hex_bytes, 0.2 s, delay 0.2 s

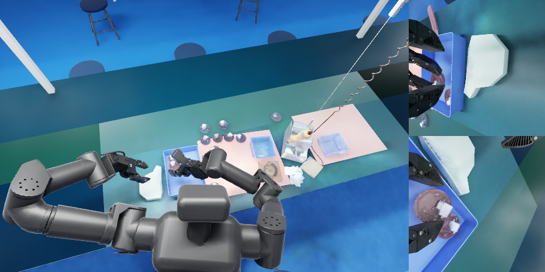R -138 1183 495, -58 73 36, 52 -1 85, 63. L -263 1108 418, 48 86 13, -27 0 96, 61. Camera 1272, 2 87 50, 100 -2 0

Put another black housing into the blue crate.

75B7F58A2800800800837800800800800800800719
